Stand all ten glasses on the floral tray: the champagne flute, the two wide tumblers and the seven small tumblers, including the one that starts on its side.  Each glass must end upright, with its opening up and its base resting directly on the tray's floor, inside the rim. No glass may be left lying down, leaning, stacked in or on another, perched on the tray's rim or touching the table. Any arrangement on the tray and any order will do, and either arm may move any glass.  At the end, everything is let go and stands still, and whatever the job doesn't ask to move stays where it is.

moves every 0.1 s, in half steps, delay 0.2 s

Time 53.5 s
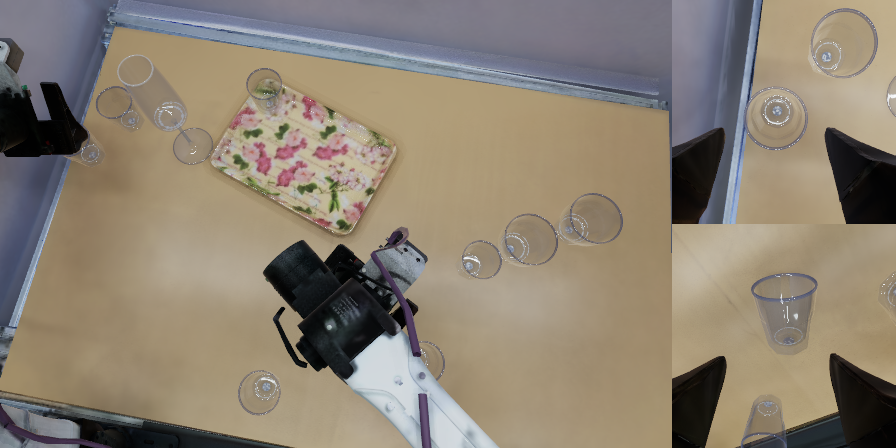C576 R501665258522594525575500434083 L383661332500573569600500500082

R500510488448492536500
R497518486456492526500
R495518483469494518500
R491514481479494510500
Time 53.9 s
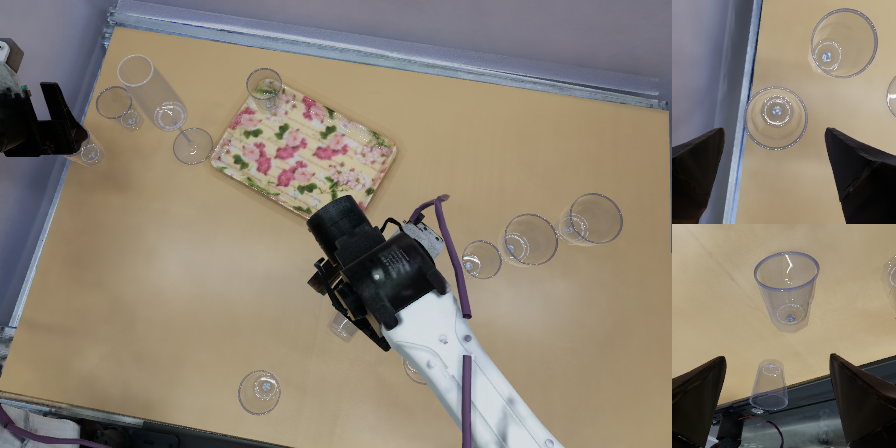C576 R502661259504600507575502434083 L383661332500573569600500500082

R491510485487496506500
R492512491491496504500
R493514493492498503500
R495514495492498501500
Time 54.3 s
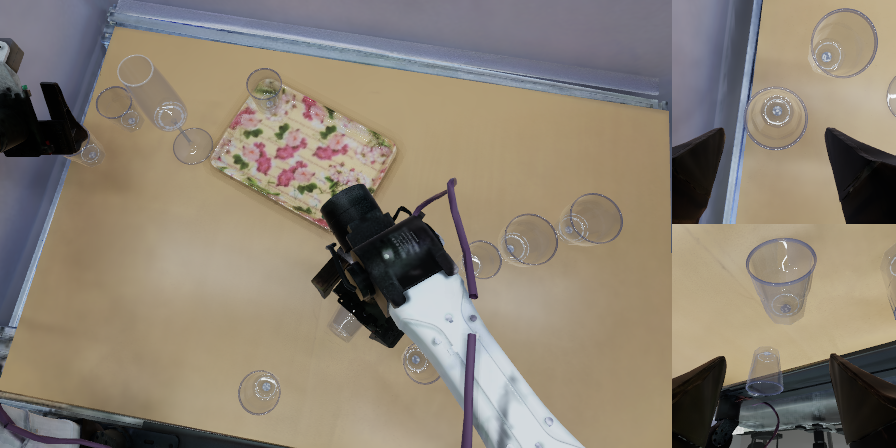C576 R502661258497600497576500435083 L383661332500573569600500500082

R497510496
R500506498
hold
hold
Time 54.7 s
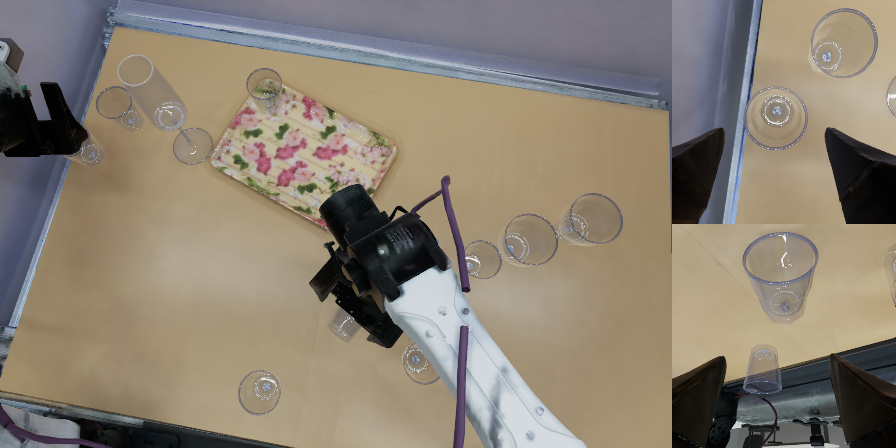C576 R501663257496600493577498436083 L383661332500573569600500500082

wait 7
R502524502502498500500
R504548501502496500500
R506572501
R504582501502494500500
R499576508504494501500
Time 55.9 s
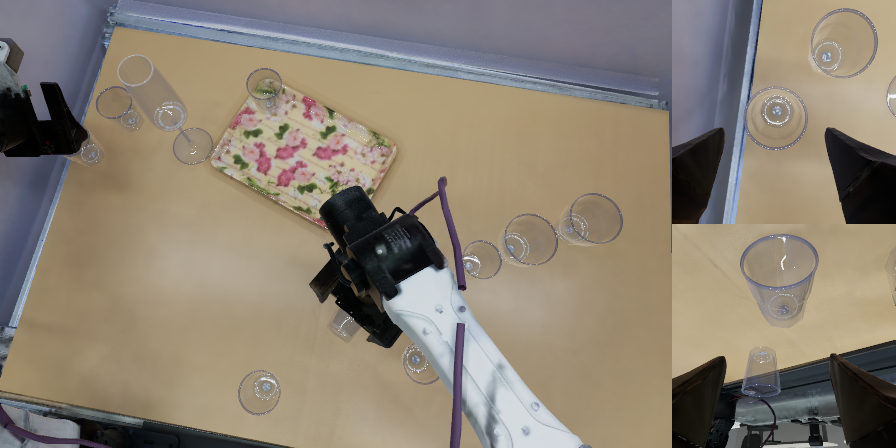C576 R502666256496600492577498437083 L383661332500573569600500500082

R498566513507496503500
R498552513
R499550508
R501546508
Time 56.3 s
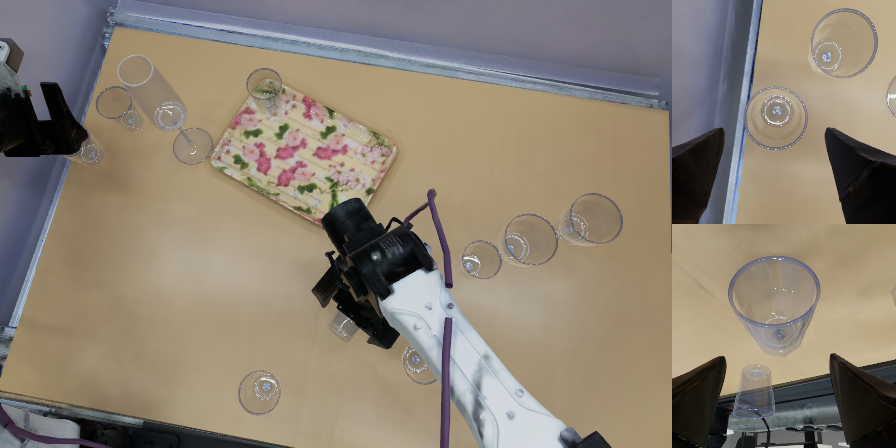C576 R502674256496600492579498439083 L383661332500573569600500500082

R503548504
R504548501
R504544501
R504542501
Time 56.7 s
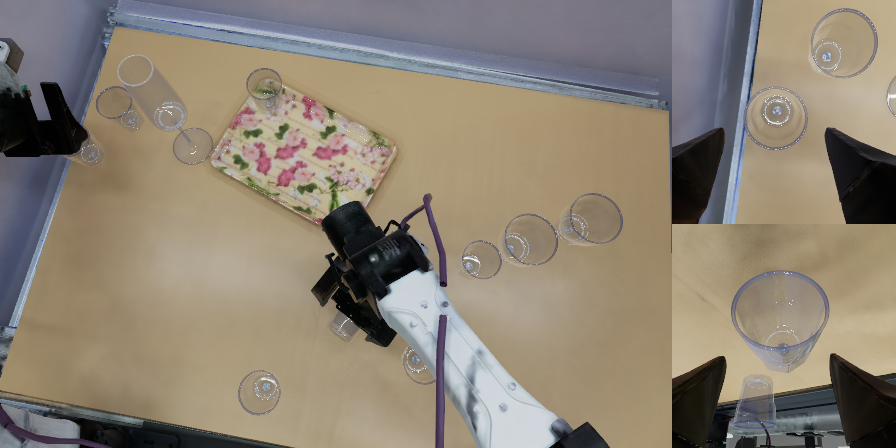C576 R502678257496600494579500439083 L383661332500573569600500500082

R506542499
R506538499
R506534499
R506528499
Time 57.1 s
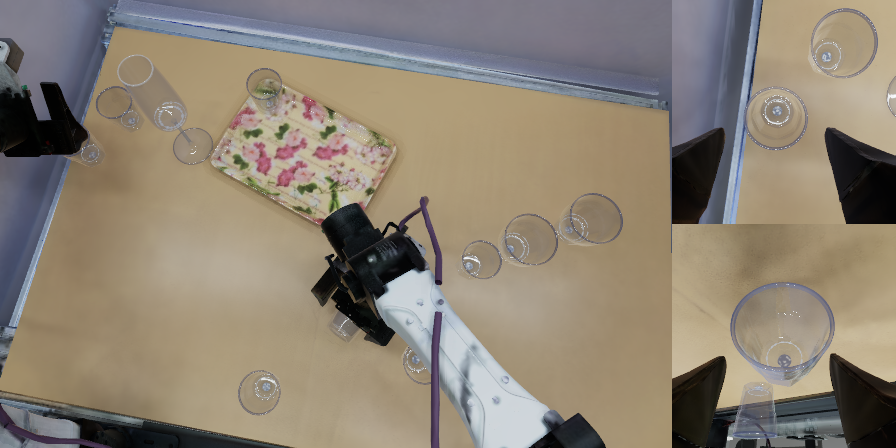C576 R501681257495600494579500439083 L383661332500573569600500500082

R506526499
R508524497
R507524495
R508522497
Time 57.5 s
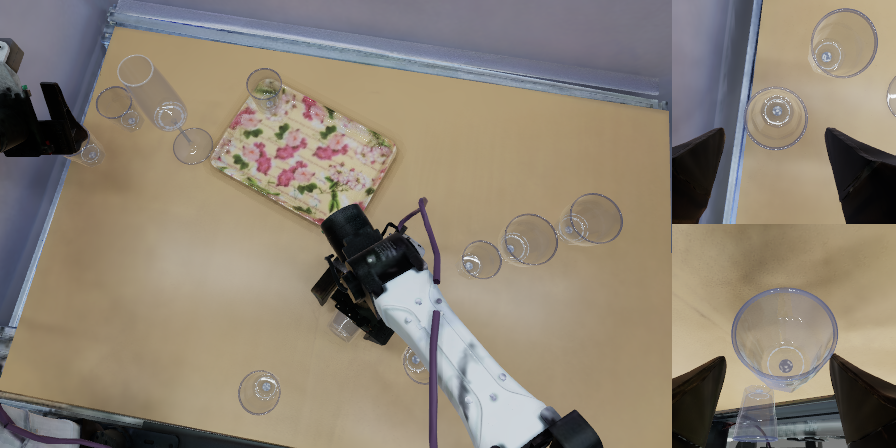C576 R501682257495600494579500439083 L383661332500573569600500500082

R504514499
R502504502
R500498502
hold
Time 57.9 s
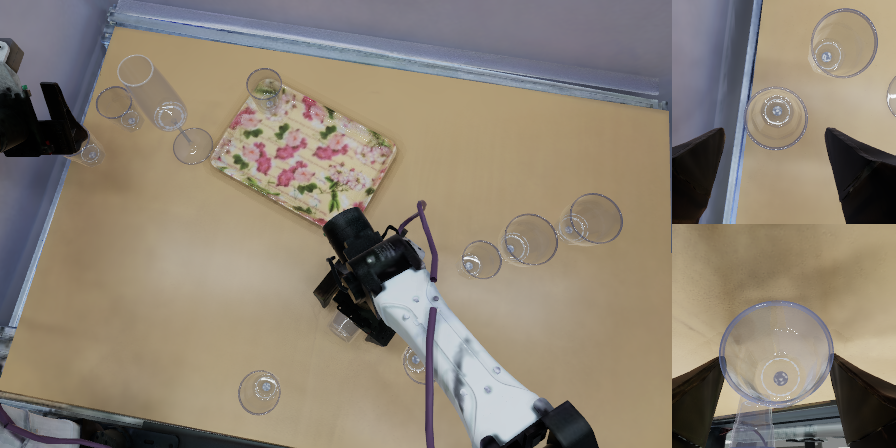C576 R502685257496600493579499439083 L383661332500573569600500500082

hold
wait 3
R500498500500500500460
R500498500500500500460
R500498500500500500467
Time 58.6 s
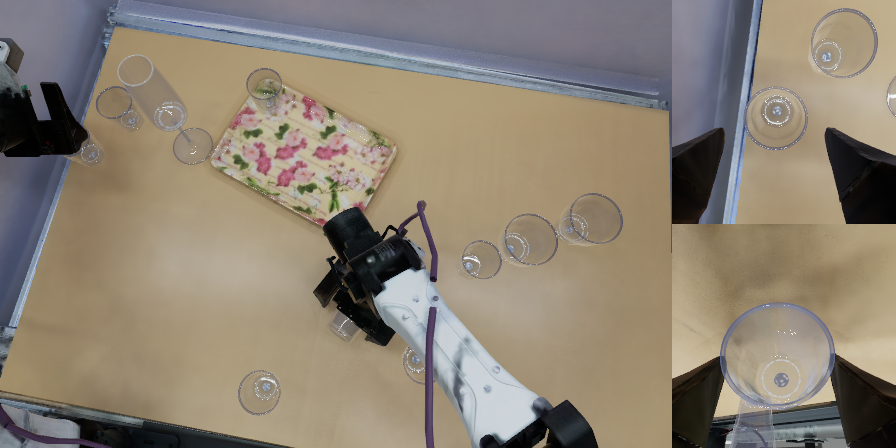C576 R502685257496600493579499439078 L383661332500573569600500500082

R500498500500500500484
R500498500500500500484
R500498500500500500484
R500468500
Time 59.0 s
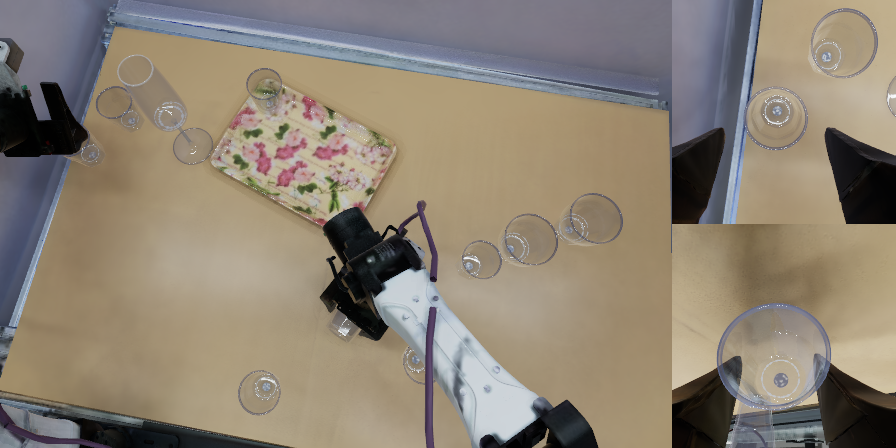C576 R502685257496600493579499439058 L383661332500573569600500500082

R500440500
R501402504508496499490
R498372509516492499490
R493374530530484497490
R490388547540478495490
R484418566545474492490
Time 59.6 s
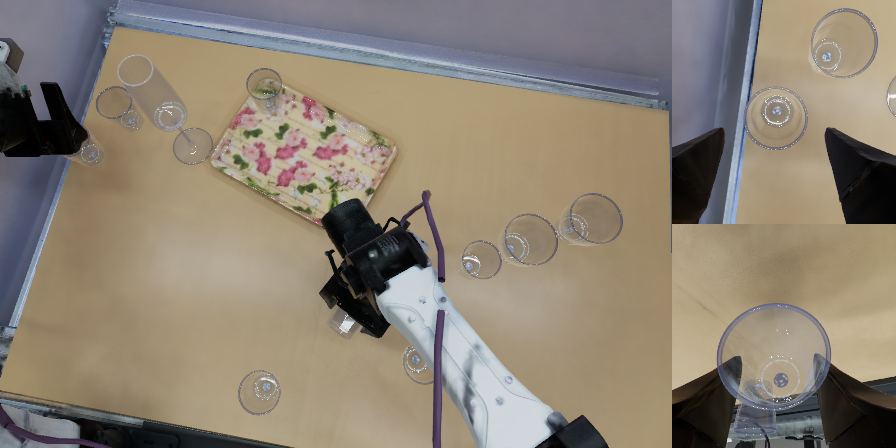C576 R502678258497600494579498439058 L383661332500573569600500500082

R481442575547472489490
R479454585551470491490
R475460598555470490490
R469466607557468492490
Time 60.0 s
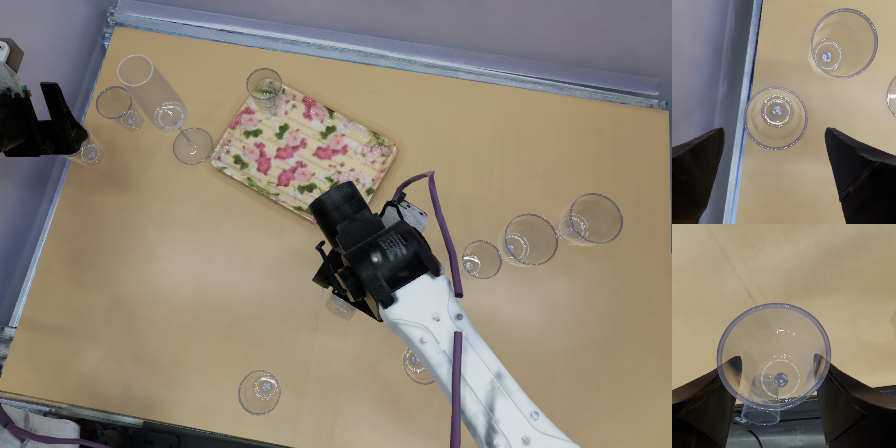C576 R501664267500599514586507449058 L383661333500573569600500500082

R462462617562468493490
R460464623562468495490
R458468626564468494490
R456470628564468494490
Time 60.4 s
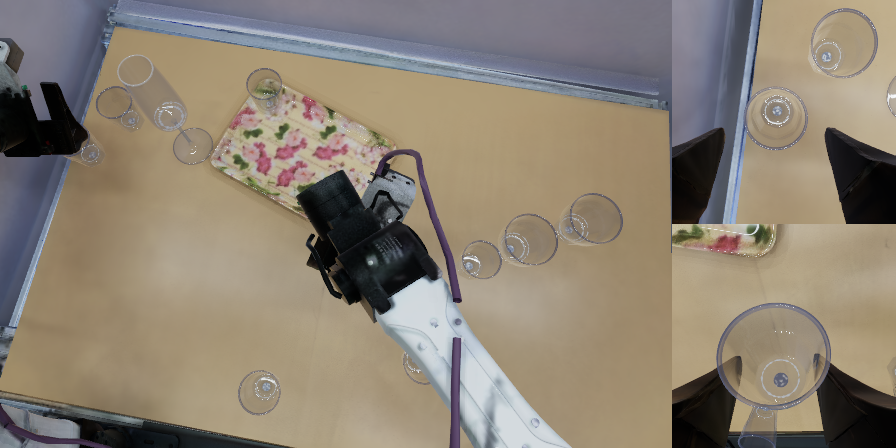C576 R500661277501594533592512462058 L383661333500573569600500500082

R454472628564468494490
R456476624564470492490
R458480624562470493490
R460478623564470494490
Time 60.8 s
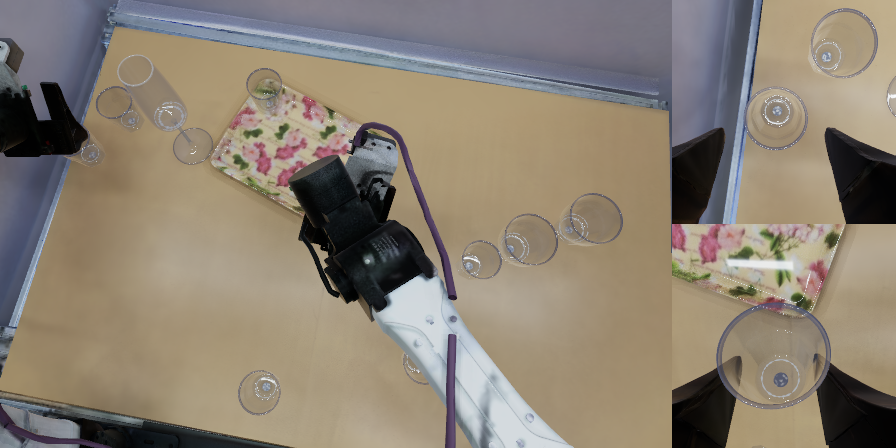C576 R496658293497581558597517482058 L383661333500573569600500500082

R458470626564470496490
R458464628566470496490
R461458631569472498490
R463458631569470498490
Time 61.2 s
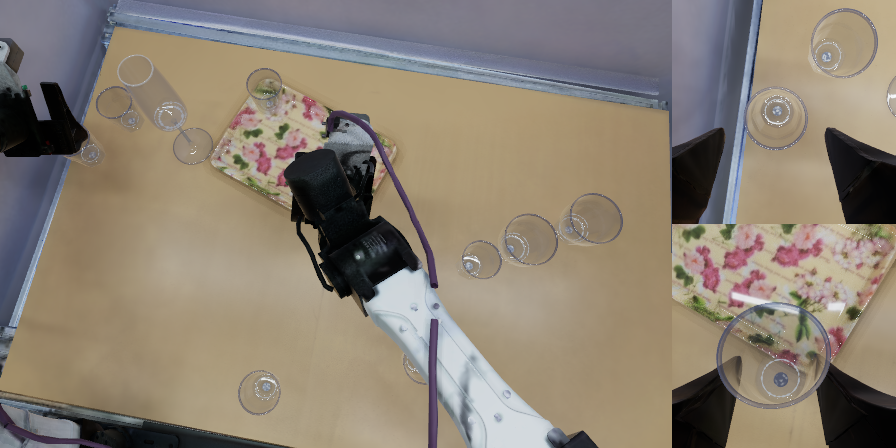C576 R492659306490567574599514501058 L383661333500573569600500500082

R462456625569470500490
R457454620567466500490
R455450610565468502490
R456442591558472504490
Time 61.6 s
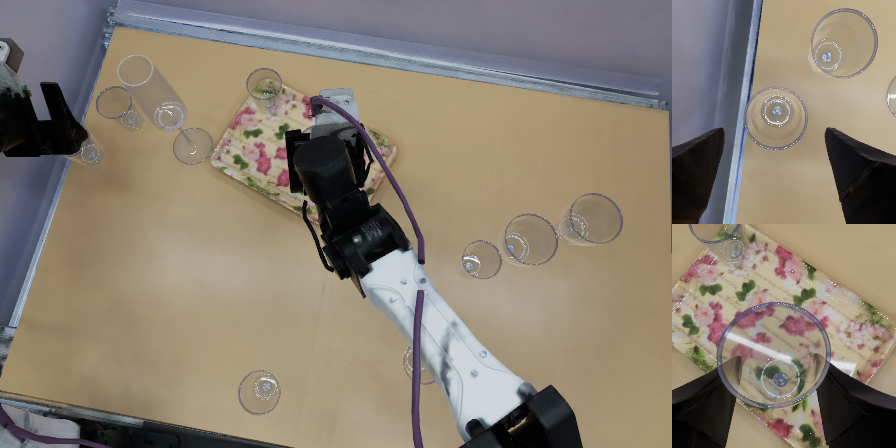C576 R490659322483548586599507515058 L383661333500573569600500500082

R457438577550478507490
R459434564543482511490
R461436556537486514490
R466448549531488513490
